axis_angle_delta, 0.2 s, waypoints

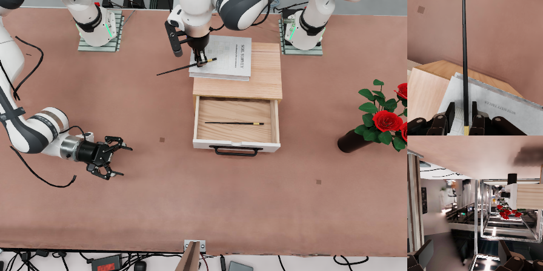R 697 -240 206, 22 97 0, -97 22 1, 89. L 322 1 268, -1 1 -100, -95 -31 0, 28. Camera 880 23 1045, -32 0 -95, -1 100 1

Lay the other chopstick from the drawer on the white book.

right position: 0.0 0.0 0.0
left position: 4.5 3.5 2.8; rotation: 0.09 -0.10 -0.99 5.2; gripper: 2.8
